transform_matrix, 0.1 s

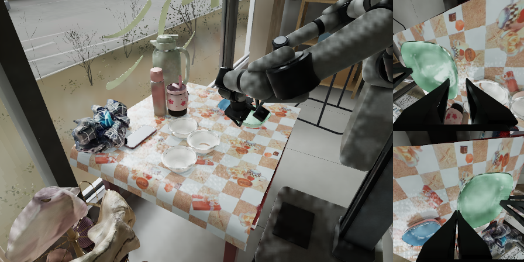R 357 -105 146, 4 33 -94, 16 93 33, 1. L 379 38 142, -6 -36 -93, 15 92 -36, 33. Camera 130 821 673, 40 -71 -58, -87 -49 0
right matrix: -0.986 0.159 0.041 0.357 0.164 0.930 0.330 -0.105 0.014 0.332 -0.943 0.146; gripper: 0.001
left matrix: -0.986 0.154 -0.055 0.379 0.164 0.919 -0.358 0.038 -0.005 -0.362 -0.932 0.142; gripper: 0.033

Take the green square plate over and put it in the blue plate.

right gripper: 0.000
left matrix: -0.987 0.154 -0.054 0.380 0.163 0.920 -0.356 0.043 -0.005 -0.360 -0.933 0.151; gripper: 0.034
